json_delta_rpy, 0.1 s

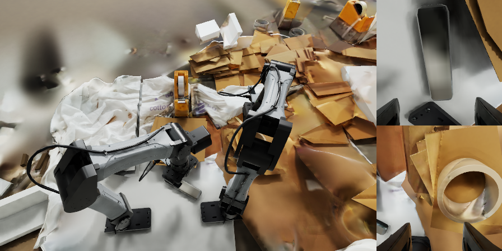R 246 -294 172, -5 17 -98, -8 -98 -17, 47. L 103 -30 107, -4 -2 -100, 77 -64 -2, 67. Camera -185 -38 838, 56 -4 -82, -9 -100 -1

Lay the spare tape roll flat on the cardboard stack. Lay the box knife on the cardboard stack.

{"right": {"position": {"x": -1.1, "y": 1.4, "z": -15.6}, "rotation": {"roll": -0.1, "pitch": -0.1, "yaw": 0.0}, "grip": 0.46}, "left": {"position": {"x": 0.2, "y": -1.5, "z": -14.3}, "rotation": {"roll": -0.2, "pitch": -0.1, "yaw": 0.3}}}
